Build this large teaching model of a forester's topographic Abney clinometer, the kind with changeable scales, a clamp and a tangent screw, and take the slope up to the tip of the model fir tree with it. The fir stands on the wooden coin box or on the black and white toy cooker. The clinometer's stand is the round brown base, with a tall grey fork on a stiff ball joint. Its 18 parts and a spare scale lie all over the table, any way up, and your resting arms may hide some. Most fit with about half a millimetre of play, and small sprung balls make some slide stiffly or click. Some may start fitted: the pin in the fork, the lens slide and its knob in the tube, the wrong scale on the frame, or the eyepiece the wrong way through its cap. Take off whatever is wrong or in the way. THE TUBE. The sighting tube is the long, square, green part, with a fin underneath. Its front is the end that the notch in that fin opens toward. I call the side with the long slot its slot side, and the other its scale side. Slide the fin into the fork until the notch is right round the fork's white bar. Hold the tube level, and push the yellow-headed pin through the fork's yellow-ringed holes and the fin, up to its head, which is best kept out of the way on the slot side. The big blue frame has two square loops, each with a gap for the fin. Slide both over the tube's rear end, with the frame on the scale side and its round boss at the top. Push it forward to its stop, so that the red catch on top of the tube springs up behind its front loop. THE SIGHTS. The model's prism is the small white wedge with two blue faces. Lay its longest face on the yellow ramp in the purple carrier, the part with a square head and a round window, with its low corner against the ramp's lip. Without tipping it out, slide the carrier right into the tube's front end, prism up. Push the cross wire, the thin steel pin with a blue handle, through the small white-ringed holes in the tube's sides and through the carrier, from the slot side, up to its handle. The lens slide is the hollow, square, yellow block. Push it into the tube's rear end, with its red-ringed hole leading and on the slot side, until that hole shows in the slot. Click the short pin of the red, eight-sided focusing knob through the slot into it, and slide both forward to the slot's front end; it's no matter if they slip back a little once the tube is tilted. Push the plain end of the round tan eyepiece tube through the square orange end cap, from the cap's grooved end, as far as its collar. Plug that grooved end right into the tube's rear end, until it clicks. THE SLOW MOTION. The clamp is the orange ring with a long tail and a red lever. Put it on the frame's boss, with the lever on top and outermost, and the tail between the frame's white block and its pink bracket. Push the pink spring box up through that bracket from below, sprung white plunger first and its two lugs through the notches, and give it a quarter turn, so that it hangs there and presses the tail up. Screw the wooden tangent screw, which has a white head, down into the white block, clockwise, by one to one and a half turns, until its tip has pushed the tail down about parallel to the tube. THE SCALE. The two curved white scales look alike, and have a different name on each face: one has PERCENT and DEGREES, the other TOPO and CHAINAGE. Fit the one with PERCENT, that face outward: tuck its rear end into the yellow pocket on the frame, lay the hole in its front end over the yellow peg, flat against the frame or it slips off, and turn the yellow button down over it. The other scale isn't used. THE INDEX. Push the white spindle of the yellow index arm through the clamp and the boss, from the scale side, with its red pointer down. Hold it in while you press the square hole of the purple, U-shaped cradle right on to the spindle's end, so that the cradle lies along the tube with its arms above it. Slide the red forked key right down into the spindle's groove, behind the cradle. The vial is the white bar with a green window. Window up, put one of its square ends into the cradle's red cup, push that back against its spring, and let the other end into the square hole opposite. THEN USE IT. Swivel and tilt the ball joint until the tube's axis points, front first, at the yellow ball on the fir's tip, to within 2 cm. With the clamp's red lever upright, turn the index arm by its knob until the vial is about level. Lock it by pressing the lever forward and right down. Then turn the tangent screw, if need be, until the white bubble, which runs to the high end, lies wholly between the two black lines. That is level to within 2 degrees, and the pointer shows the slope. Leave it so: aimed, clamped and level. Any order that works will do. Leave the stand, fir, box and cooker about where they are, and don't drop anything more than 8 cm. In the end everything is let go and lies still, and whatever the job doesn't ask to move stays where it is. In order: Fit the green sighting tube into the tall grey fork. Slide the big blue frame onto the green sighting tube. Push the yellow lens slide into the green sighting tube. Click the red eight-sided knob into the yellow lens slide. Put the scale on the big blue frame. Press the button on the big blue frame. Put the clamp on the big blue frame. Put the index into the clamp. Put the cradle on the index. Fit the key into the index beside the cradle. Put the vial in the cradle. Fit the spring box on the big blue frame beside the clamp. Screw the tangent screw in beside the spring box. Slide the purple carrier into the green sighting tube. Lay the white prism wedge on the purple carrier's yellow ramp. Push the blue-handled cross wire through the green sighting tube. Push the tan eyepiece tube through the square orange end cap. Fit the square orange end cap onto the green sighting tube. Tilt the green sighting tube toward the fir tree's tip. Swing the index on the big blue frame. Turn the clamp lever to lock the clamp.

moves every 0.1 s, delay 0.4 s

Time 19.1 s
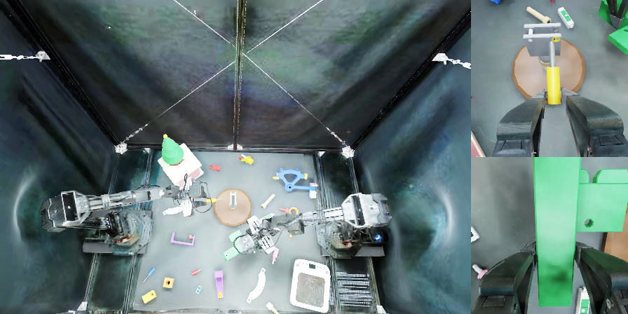C564 R518793294457589485457494590036 L479774334576564507506503400013

R478478505483528518490
R480476506482527519490
R481474506481525519490
R483472507479525519490
